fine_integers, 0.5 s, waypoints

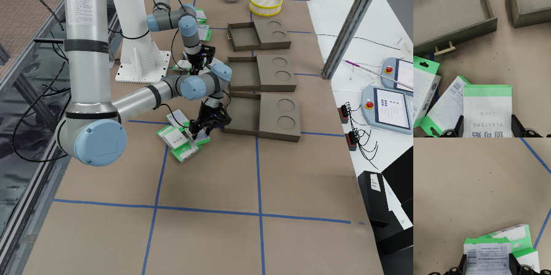R 345 -499 61, -23 -24 -94, -77 -54 33, 66. L 308 -110 56, 14 11 -98, -21 -97 -14, 72. Camera 410 -1151 985, -3 57 -82, 100 6 0
34534,-49907,6054,25027,-12890,-1443,6585,30827,-10969,5585,-29918,3384,-1854,7160

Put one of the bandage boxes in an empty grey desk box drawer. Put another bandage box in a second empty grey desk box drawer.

45895,-42627,10994,29353,-6753,-1104,6557,42959,-10082,9103,-30887,971,-756,7160
